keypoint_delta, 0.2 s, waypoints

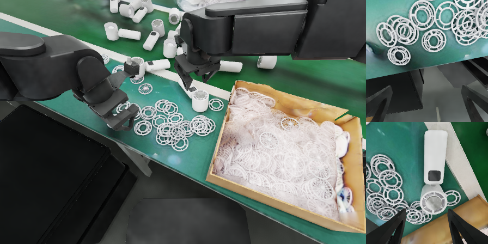R 38 362 345, 0 100 0, 87 0 49, 60. L -171 347 219, 0 100 0, 79 0 -61, 99. Base. Camera 467, 0 86 50, 100 0 0

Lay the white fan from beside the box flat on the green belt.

R500500500496500498504500502 L500500500503500497496500503 B510499503
